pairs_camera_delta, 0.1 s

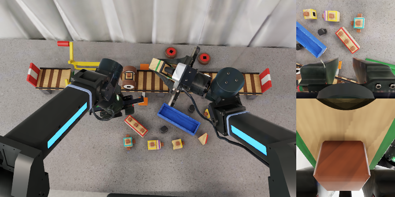R 29 -89 599, -89 -42 19, -41 91 8, 31. L -76 49 717, 27 34 90, -96 21 20, 28. Camera 845, -1 -33 -94

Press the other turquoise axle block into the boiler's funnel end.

R: position x=+1 y=-3 z=+0 rotation rx=-4.9 ry=-1.9 rz=+0.1 grip=-31 | L: position x=-5 y=+17 z=+12 rotation rx=+0.2 ry=-7.6 rz=+2.8 grip=-1
